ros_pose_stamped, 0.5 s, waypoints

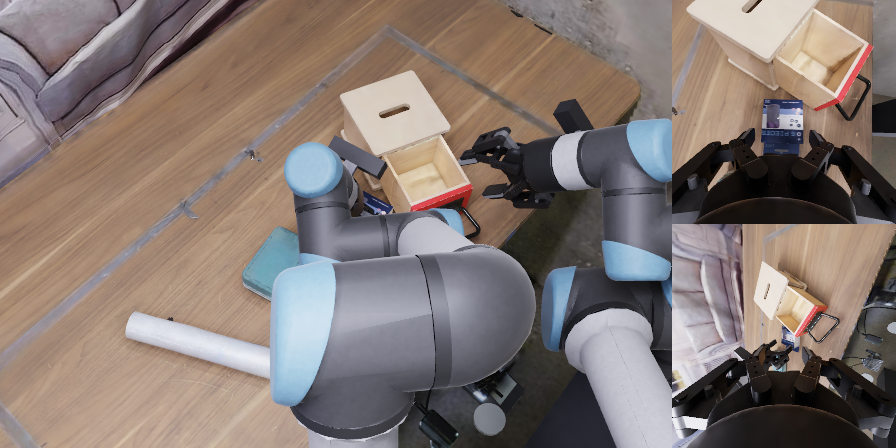R 339 -202 236, 70 13 -70, -69 -12 -71, 59. L 500 -107 72, 6 -40 -92, -99 -14 0, 85. Camera 51 446 1183, 35 -40 -85, -75 -66 0
right_pose: {position: {x: 0.3394, y: -0.2019, z: 0.2362}, orientation: {x: -0.708, y: 0.592, z: -0.246, w: 0.296}}
right_gripper: {position: 0.0591}
left_pose: {position: {x: 0.5001, y: -0.1069, z: 0.0717}, orientation: {x: 0.740, y: -0.641, z: 0.156, w: 0.134}}
left_gripper: {position: 0.0849}

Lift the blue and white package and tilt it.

right_pose: {position: {x: 0.3395, y: -0.2022, z: 0.2367}, orientation: {x: -0.708, y: 0.592, z: -0.246, w: 0.295}}
right_gripper: {position: 0.0592}
left_pose: {position: {x: 0.5009, y: -0.1065, z: 0.0234}, orientation: {x: 0.740, y: -0.641, z: 0.156, w: 0.134}}
left_gripper: {position: 0.0850}
